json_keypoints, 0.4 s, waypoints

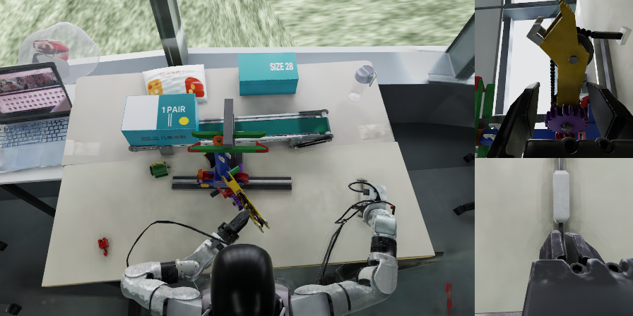R 290 -386 18, 47 -8 -88, -17 -99 0, 5. L 259 -13 108, 70 -71 2, 6 3 -100, 46. Camera -30 8 1063, 45 0 -90, -3 -100 -2
{"right": {"points": [233.4, -376.4, 123.8, 291.8, -374.0, 18.2, 287.7, -398.2, 18.2]}, "left": {"points": [174.1, 71.7, 105.1, 260.8, -12.4, 74.6, 256.5, -14.6, 140.7]}}

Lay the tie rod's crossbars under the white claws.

{"right": {"points": [233.2, -359.7, 153.3, 291.8, -359.0, 48.0, 288.4, -378.7, 47.9]}, "left": {"points": [162.1, 99.5, 106.1, 245.4, 11.5, 77.8, 245.1, 14.8, 144.0]}}
